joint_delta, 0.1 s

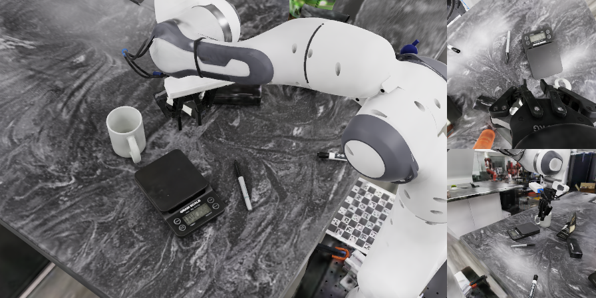R joints -14 5 2 -107 9 101 25, 531 -69 129, -15 18 -97, 64 76 4, 40. Camera 60 600 1186, 28 -50 -82, -87 -50 0

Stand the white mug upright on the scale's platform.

R523559511585454518543501
